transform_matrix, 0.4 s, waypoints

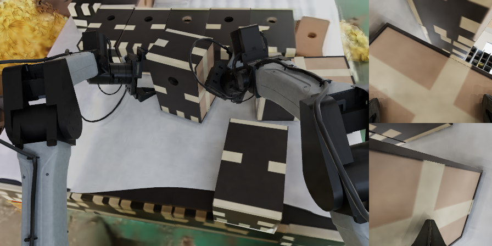R 556 111 108, 37 63 -68, 5 -74 -67, 0. L 590 262 103, 48 -77 -42, 53 -13 84, 91. Camera 59 3 659, 55 22 -81, 22 -97 -11
right matrix: 0.926 0.053 0.373 0.556 -0.212 -0.744 0.634 0.111 0.311 -0.666 -0.678 0.108; gripper: 0.000
left matrix: 0.701 0.530 0.478 0.590 0.622 -0.125 -0.773 0.262 -0.350 0.839 -0.417 0.103; gripper: 0.091

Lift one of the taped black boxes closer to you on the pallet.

right matrix: 0.933 0.171 0.317 0.493 -0.125 -0.670 0.732 0.162 0.338 -0.723 -0.603 0.171
left matrix: 0.802 0.439 0.405 0.523 0.473 -0.053 -0.879 0.238 -0.365 0.897 -0.250 0.179
